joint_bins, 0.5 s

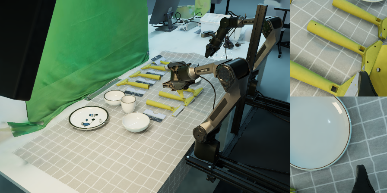R joints -21 71 -49 7 49 -11, 260 -357 149, 36 2 -93, -21 -97 -10, 38. L joints -16 68 -34 -59 42 79, 222 97 147, 29 -70 -66, -85 -50 16, 27. Camera -250 1087 746, 48 -71 -52, -83 -56 0

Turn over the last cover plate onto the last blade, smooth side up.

128 135 126 118 126 127 96 123 144 135 154 118 180 54
